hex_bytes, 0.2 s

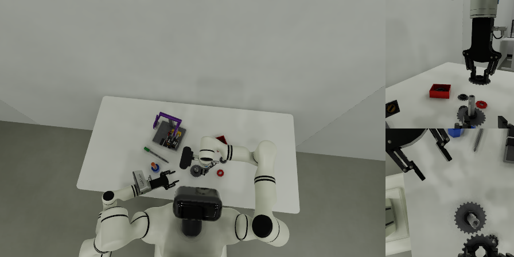R 63 1126 242, 0 100 0, 21 0 98, 28. L -87 1140 201, 87 32 38, 40 0 -92, 43. Camera 1282, 1 92 38, 100 -1 0

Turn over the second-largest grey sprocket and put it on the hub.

800800800800800800FFF8008008008017F77FC463
